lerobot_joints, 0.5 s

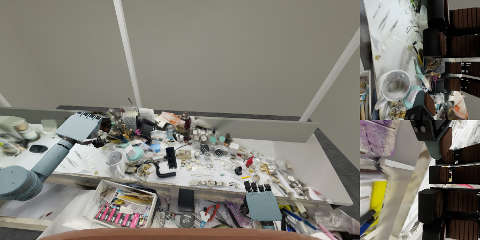R joints 115 -76 -42 30 -57 -110 -36, 391 -323 -7, 52 -28 -81, -76 28 -59, 0, tips -71 -89 88, -68 -96 102, -41 -91 86, -14 -82 62, 5 -92 52. L joints -160 -38 8 117 43 -59 78, 508 330 251, 25 3 -97, 96 11 25, 36, tips -73 78 104, -75 121 111, -53 135 111, -12 83 62, 8 92 53. Torso joints 247. Base. Camera 57 0 698, 78 1 -63, 1 -100 -1
{"right_j1.pos": 114.6, "right_j2.pos": -76.1, "right_j3.pos": -42.3, "right_j4.pos": 29.9, "right_j5.pos": -57.1, "right_j6.pos": -110.2, "right_j7.pos": -36.4, "right_grip.pos": 0, "right_thumb_x.pos": -71.2, "right_thumb_y.pos": -89.3, "right_thumb_z.pos": 88.1, "right_index_x.pos": -67.9, "right_index_y.pos": -96.4, "right_index_z.pos": 101.6, "right_middle_x.pos": -40.7, "right_middle_y.pos": -91.3, "right_middle_z.pos": 86.0, "right_ring_x.pos": -14.1, "right_ring_y.pos": -81.5, "right_ring_z.pos": 61.7, "right_little_x.pos": 5.4, "right_little_y.pos": -91.7, "right_little_z.pos": 52.5, "left_j1.pos": -159.7, "left_j2.pos": -38.2, "left_j3.pos": 7.5, "left_j4.pos": 117.0, "left_j5.pos": 43.2, "left_j6.pos": -59.2, "left_j7.pos": 78.3, "left_grip.pos": 24, "left_thumb_x.pos": -72.7, "left_thumb_y.pos": 78.0, "left_thumb_z.pos": 104.4, "left_index_x.pos": -74.7, "left_index_y.pos": 121.4, "left_index_z.pos": 110.8, "left_middle_x.pos": -52.8, "left_middle_y.pos": 135.2, "left_middle_z.pos": 110.8, "left_ring_x.pos": -12.1, "left_ring_y.pos": 82.7, "left_ring_z.pos": 61.6, "left_little_x.pos": 8.3, "left_little_y.pos": 91.6, "left_little_z.pos": 52.7, "t1.pos": 247.3, "forward.pos": 0.0, "left.pos": 0.0, "turn_left.pos": 0.0}

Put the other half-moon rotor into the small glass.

{"right_j1.pos": 125.7, "right_j2.pos": -63.1, "right_j3.pos": -39.3, "right_j4.pos": 66.2, "right_j5.pos": -70.6, "right_j6.pos": -114.4, "right_j7.pos": -58.1, "right_grip.pos": 0, "right_thumb_x.pos": -71.3, "right_thumb_y.pos": -89.6, "right_thumb_z.pos": 87.7, "right_index_x.pos": -68.0, "right_index_y.pos": -96.7, "right_index_z.pos": 101.8, "right_middle_x.pos": -40.7, "right_middle_y.pos": -91.3, "right_middle_z.pos": 85.9, "right_ring_x.pos": -14.1, "right_ring_y.pos": -81.4, "right_ring_z.pos": 61.5, "right_little_x.pos": 5.4, "right_little_y.pos": -91.8, "right_little_z.pos": 52.7, "left_j1.pos": -159.7, "left_j2.pos": -38.2, "left_j3.pos": 7.5, "left_j4.pos": 117.0, "left_j5.pos": 43.2, "left_j6.pos": -59.2, "left_j7.pos": 78.3, "left_grip.pos": 25, "left_thumb_x.pos": -72.5, "left_thumb_y.pos": 78.2, "left_thumb_z.pos": 104.2, "left_index_x.pos": -74.5, "left_index_y.pos": 121.0, "left_index_z.pos": 110.6, "left_middle_x.pos": -52.5, "left_middle_y.pos": 134.5, "left_middle_z.pos": 110.6, "left_ring_x.pos": -12.1, "left_ring_y.pos": 82.9, "left_ring_z.pos": 62.0, "left_little_x.pos": 8.3, "left_little_y.pos": 91.6, "left_little_z.pos": 52.7, "t1.pos": 247.3, "forward.pos": 0.0, "left.pos": 0.0, "turn_left.pos": 0.0}
